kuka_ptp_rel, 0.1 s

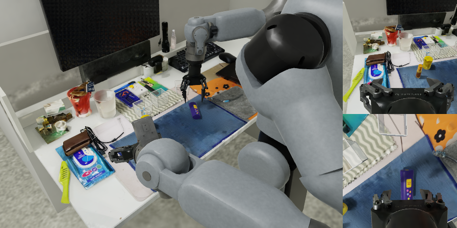R joints -6 59 -51 89 164 1 83, 420 -73 61, -12 10 -99, -59 -81 -1, 68. L joints 128 -72 -74 -136 -29 31 32, 300 333 188, 78 -24 -57, -27 -96 3, 102. Camera -167 614 750, 55 -53 -65, -69 -73 0

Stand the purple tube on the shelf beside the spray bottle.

R: PTP_REL {A1 -0.76, A2 0.25, A3 -0.36, A4 -0.75, A5 -0.47, A6 0.00, A7 -0.91}
R: GRIP(67.8)
